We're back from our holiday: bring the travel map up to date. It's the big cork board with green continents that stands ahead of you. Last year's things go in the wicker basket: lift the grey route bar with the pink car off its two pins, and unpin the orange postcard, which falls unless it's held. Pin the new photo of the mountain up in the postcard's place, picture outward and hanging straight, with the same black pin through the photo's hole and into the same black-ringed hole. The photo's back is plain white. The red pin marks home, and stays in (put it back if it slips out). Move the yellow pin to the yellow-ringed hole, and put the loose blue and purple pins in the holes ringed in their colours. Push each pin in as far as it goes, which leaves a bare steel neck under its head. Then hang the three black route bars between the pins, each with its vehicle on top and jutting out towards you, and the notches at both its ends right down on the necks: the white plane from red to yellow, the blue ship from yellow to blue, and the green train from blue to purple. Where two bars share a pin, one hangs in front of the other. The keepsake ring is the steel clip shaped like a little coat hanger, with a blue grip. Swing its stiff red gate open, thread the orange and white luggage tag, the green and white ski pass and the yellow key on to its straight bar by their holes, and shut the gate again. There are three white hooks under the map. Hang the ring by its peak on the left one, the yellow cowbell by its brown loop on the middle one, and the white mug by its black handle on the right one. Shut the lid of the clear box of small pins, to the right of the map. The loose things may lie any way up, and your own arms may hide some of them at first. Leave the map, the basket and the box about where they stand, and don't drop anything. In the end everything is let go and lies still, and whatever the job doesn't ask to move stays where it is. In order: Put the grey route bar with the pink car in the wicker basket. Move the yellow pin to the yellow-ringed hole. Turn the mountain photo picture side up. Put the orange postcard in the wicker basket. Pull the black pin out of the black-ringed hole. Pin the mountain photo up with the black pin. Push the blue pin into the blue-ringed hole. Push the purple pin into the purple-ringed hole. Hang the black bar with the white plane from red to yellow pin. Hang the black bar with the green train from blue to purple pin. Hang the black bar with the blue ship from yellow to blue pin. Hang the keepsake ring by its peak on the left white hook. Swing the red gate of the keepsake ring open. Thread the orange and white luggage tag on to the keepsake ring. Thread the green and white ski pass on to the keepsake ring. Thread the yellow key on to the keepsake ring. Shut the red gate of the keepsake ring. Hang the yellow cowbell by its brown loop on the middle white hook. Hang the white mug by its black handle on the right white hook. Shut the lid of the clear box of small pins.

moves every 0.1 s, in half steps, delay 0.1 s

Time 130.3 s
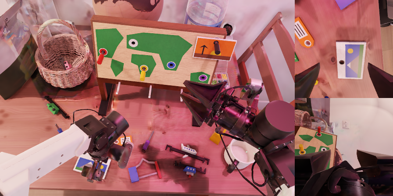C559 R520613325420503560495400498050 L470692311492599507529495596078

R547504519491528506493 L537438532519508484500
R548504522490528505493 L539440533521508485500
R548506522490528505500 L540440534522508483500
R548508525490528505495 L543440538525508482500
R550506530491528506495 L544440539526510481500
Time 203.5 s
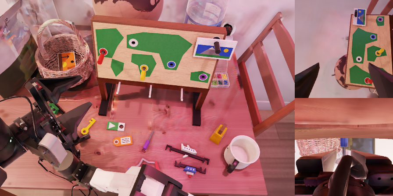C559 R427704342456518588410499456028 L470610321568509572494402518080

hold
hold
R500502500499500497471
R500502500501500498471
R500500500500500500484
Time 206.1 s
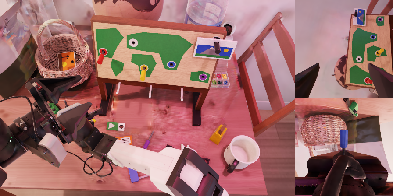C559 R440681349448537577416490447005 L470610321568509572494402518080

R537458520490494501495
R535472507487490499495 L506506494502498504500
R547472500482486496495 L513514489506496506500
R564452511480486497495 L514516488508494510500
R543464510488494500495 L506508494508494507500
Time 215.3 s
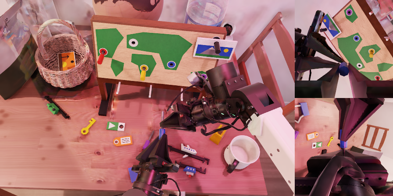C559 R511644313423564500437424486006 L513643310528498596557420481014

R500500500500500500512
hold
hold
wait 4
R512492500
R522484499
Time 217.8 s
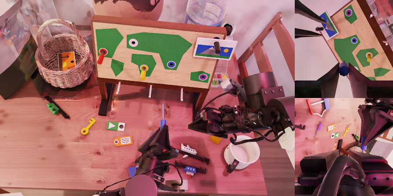C559 R531646312432572516426433490019 L514642318528505596549414490014

R537522504510514487500 L518508563463508475490
R523512505507508492500 L521510566463508475490
R511504505505504496500 L520514568465508476490
R504502505 L514516546474506484490
R503500502 L514516546479506488490
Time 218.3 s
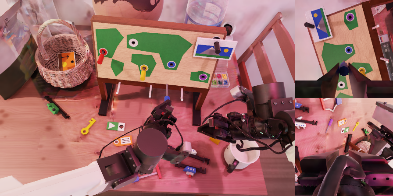C559 R536650313438575524422438492019 L517642334534522591531406512014

L516514554479506488490
L511514551483506490490
R503502502 L513514541486506492490
R503502502 L513514536490504494490
L511512532492502498490
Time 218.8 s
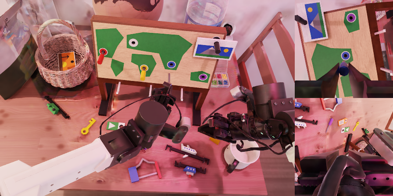C559 R537650313438575525422438492019 L519643346538530587522405523014

L508512526494502499490
L506512520
L506512518
L506510509
L506508509
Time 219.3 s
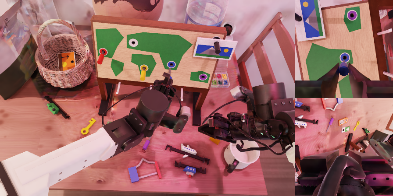C559 R537650313439575525422439492019 L519645352539532586521406526014

L507508511
L505508515
L505510515
L505506508
L506506501
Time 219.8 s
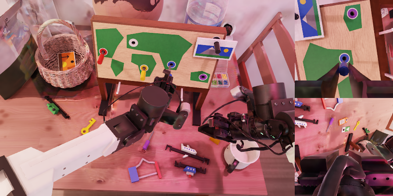C559 R537650313439575526421439492019 L520646355539532586520406526014

L505504499
L505504499
L505504499
L505504499
L505504499
L505504499
L505504499
L503502499
hold
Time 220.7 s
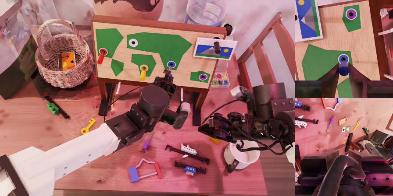C559 R537650313439575526421439492019 L520646355539533586521406526014

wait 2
L502500504500504500490
L501500505
L500502512
L501504514
L501506514
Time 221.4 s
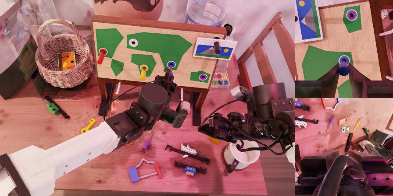C559 R537650313439575526421439492019 L521646356541533585521406526014

L502504513
L501504514
L499504513
L501504514
L501504514
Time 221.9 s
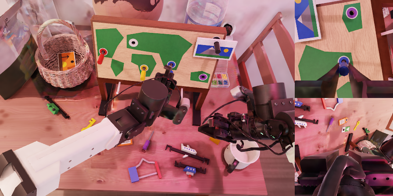C559 R537650313439575526421439492019 L521647359541533585521406526014

L499504513
L501502514
L501504514
L499504513
L501504514
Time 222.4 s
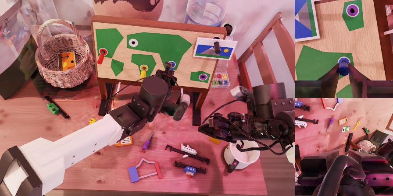C559 R537650313439575526421439492019 L521648362541533585521406526015

L501504517
L501504514
L500502507
L500500500
hold
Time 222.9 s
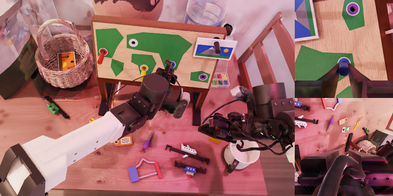C559 R537650313439575526421439492019 L522649364541533585522406526015

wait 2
L500502504
L500502507
L501502510
L502502513
L500500500
L500500500500500500490
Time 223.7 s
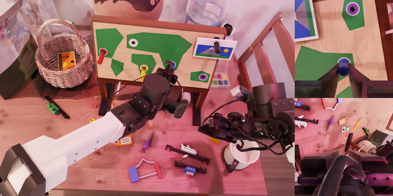C559 R537650313439575526421439492019 L522649364540533585522406526015

L497500501
hold
hold
L496502502500500500516
L496502502500500500516
L497502501499500502512
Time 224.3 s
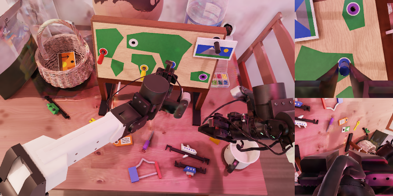C559 R537650313439575526421439492019 L522648364540533586521406526023

hold
L499504497
hold
hold
hold
hold
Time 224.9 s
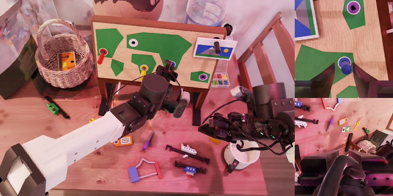C559 R537650313439575526421439492019 L521649364540533586521406526029

L493496484
L486492468
L480488460
L480490460
L474486458
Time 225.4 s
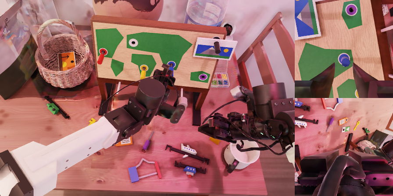C559 R537650313439575526421439492019 L519647359541533585523406526029

L468482457500500496500
L460476454501502494500
L454470453501504494500
L460472457501504494500
R492510502500504496500 L458472461501506494500
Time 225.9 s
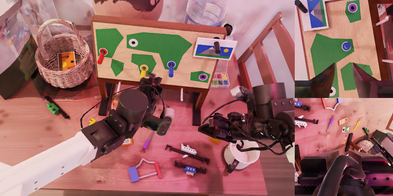C559 R537650313439575526421439492019 L510640348543531585521405524029

R485520502501508491500 L451476461501508494500
R481522505502510489500 L449472460502508492500
R475528506503514488505 L449470460504508493500
R469534505505516484505 L448470462504508493500
R470536507503518483500 L447470463501508494500
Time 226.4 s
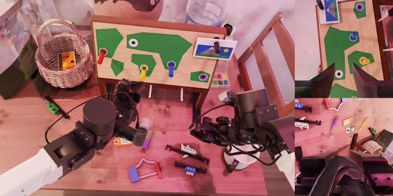C559 R533655313445579529417444495021 L500633339549526583516403521029

R469536509504522482500 L446470465501510494500
R467540508504522482500 L445472464502512492500
R467540508504522482500 L449472464504512493500
R467540508504524482507 L449470464504512493500
R464544509505524480507 L446472465502512492500
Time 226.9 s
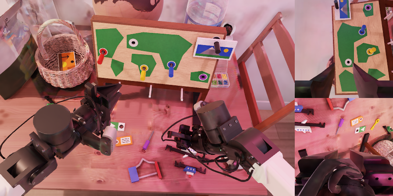C559 R524665313462585537410457505023 L486624331557519580510402516029

R470540507504522482500 L453476469501510494500
R467544508505524480500 L459480471500510496500
R462552509506526475500 L457480471501510494500
R471538508504520482500 L468486476500508496500
R475538510506522483507 L477490479498508496500
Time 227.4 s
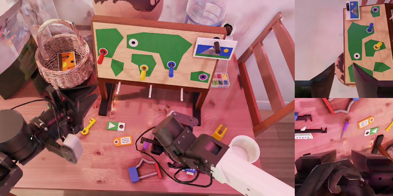C559 R514678314485589543405475520029 L473615324564511576505401510029

R468546511508524479507 L476490481498506496500
R474546505504520482500 L480488483499504495500
R479546508504520482500 L490494489
R477550514505520480500 L496502495
R480550509504518479500 L498504496
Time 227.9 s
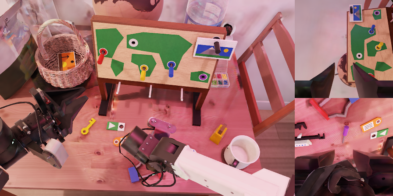C559 R507689317504588547406487533036 L469613321567509574503401510029

R488540509503516483500 L498502499
R492534509504512486500
R497532510504510486500
R498526508503508488500
R501516503503506490500
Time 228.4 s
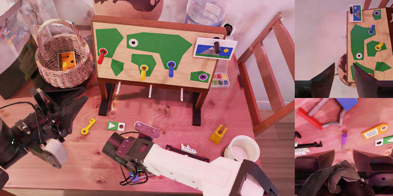C559 R502699319517586547409495541036 L469613321567509574503401510029

R503516502502504492500
R502516504502504492500
R503516507502504492500
R504516505502504492500
R502516504502504492500
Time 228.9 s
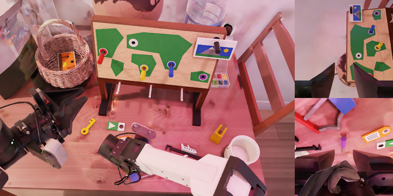C559 R502702320521585548410498544036 L469613321567510574502401511029

R502516504501504491500
R503508502501502494500
R507504500
R507502500
R507502500
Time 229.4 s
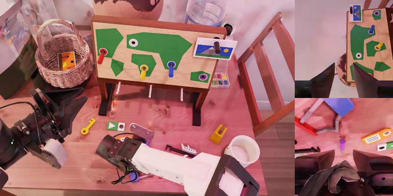C559 R501704321523585547411499546036 L469613321567510574502401511029

R507502500
R507502500
R507502500
R507502500
R507502500
R507500500
R507500500
R507502500
R506500501
R507500500
R507500500
R506500501
R506502501
R507500500
R507500500
R507500500
R507500500
R507502500
R504502500
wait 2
R503508502
R502512504499502495500
R501516505499502495500
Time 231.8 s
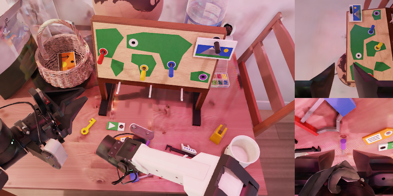C559 R502705321524584548411500546036 L469613321567510574502401511029

R503516507
R505514508
R505514510
R506514509
R506514509
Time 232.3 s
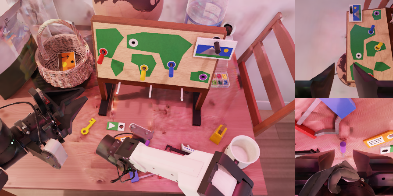C559 R502708322526584547412501547036 L469613321567510574502401511029

R505514508
R505514508
R505514508
R505516508
R505514508
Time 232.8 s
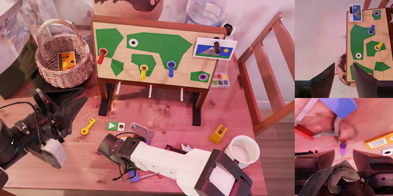C559 R503710324526584547412501547036 L469613321567510574502401511029

R505514508
R506516509
R505514508
R505514508
R505516508
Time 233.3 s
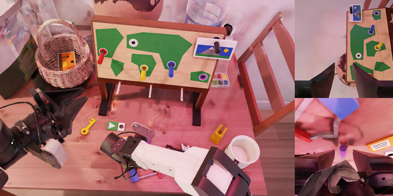C559 R504713326526584547412501547036 L469613321567510574502401511029

R506516506
R502510504
R502506501
R502504501
hold
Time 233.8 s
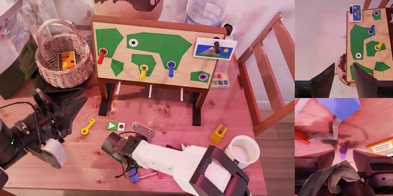C559 R504714327527584547412502547036 L469613321567510574502401511029

R502504501
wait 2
R502502501501500498463
R500502500501500498463
R500500500501500498477
R500500500500500500487
R499500497500500500487
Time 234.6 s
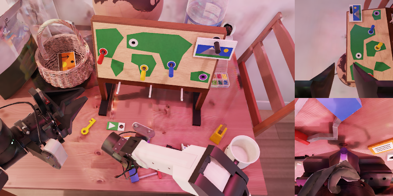C559 R504715327527584548412502547013 L469613321567510574502401511029

R499500497500500500487
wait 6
R500482500 L487508490500496500500
R500462500 L474516482502492501500
R499448502 L464520478502488501500
R500446500 L461524479502486501500
R512440500502498508490 L465520481500488500500
R522430502503494514490 L470516484500490500500
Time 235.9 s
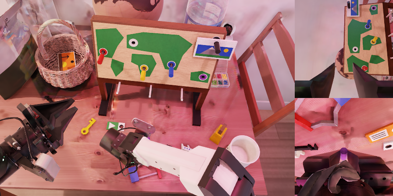C559 R504706327526584548412501547013 L463617316562509578501401510029

R516450505503496511490 L482510491500494500500
R518454504502494515490 L492504498
R528450496501492522490
R531432500505492526490
R532434501506492529490
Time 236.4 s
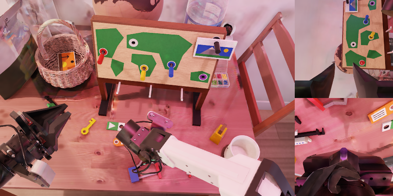C559 R511692326513585551411488544013 L460619314559509580501401510029

R536440498503492530490
R532446501504492528490
R532448501504490528490
R538446502502490532490
R532450505504492528490
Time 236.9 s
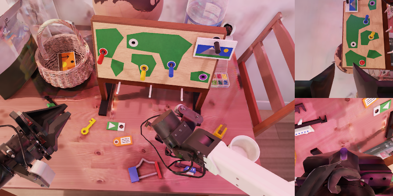C559 R520679326492585553414467540013 L459619314559509580501401510029

R533452508504490528490
R539450512503490530490
R534452514505490526490
R531456521505488526490
R536454529504488528490
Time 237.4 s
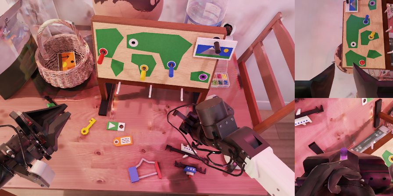C559 R530668328472580552423449537013 L459619314559509580501401510029

R535452531505490526490
R532452536506488525490
R532458540505488522490
R521468534505488515490
R513472529504490512490
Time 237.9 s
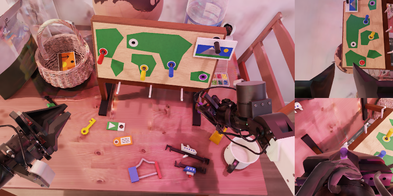C559 R540660337456574551432435535013 L459619314559509580501401510029

R510474530505492510490
R511478528506492509490
R504484524506492506490
R501490522505494503490
R497492520506496501490
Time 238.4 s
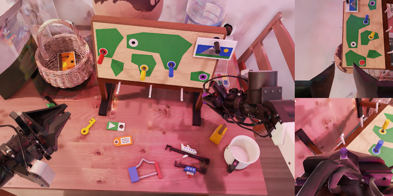C559 R543657343450571550435432533013 L459619314559509580501401510029

R499490513506496501490
R498488515506496501490
R499488518506496501490
R499492518506498501490
R499492518506498501490
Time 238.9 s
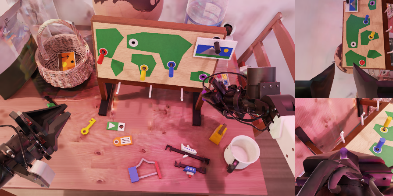C559 R543658345450572549434432533013 L459619314559509580501401510029

R498488515506498501490
R498488511506498501490
R499488506506498501490
R499488506506498501490
R499488506506498501490
R499488506506498501490
R499488506506498501490
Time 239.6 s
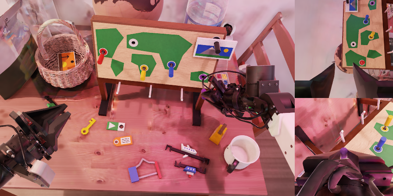C559 R543658347450571549434432533013 L459619314559509580501401510029

R500490504506498501490
R499492502
R500496500
hold
hold
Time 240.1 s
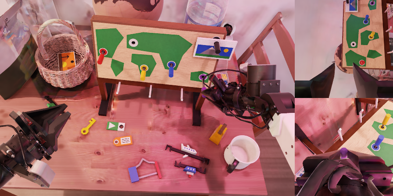C559 R543657348450570551435431531013 L459619314559509580501401510029

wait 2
R501498505
R504500509499498502490
R503502514
R501506514
R501506510
R500504512
